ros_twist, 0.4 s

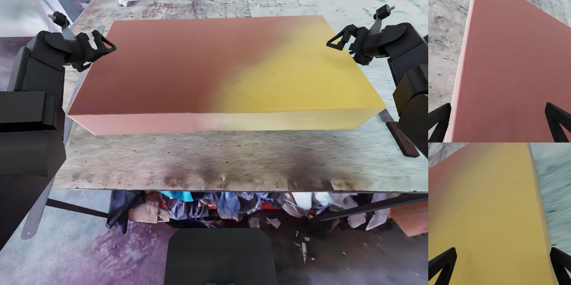R 809 -415 141, 74 32 -60, 2 -89 -45, 100. L 787 409 145, 76 -27 -59, 4 -89 45, 100. Base. Camera 221 24 503, 50 1 -86, 0 -100 -1

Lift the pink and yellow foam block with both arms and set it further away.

right_twist: {linear: {x: -0.005, y: -0.013, z: 0.000}, angular: {x: -0.01, y: 0.01, z: -0.02}}
right_gripper: {position: 0.100}
left_twist: {linear: {x: 0.000, y: 0.006, z: 0.004}, angular: {x: -0.03, y: -0.01, z: 0.03}}
left_gripper: {position: 0.100}
cmd_vel: {linear: {x: 0.000, y: 0.000}, angular: {z: 0.000}}
